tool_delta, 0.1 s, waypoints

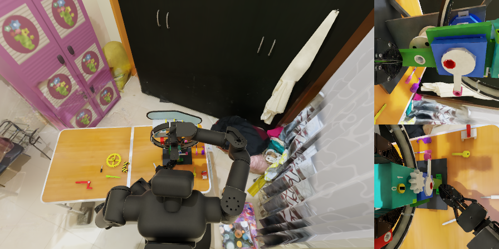R -57 1219 588, -1 98 22, -100 0 -4, 68. L -63 1415 551, 59 26 77, 79 0 -61, 0. Camera 1521, 2 85 52, 100 -2 0

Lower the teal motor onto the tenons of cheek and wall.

R503500508500501500459 L500501500500500499501
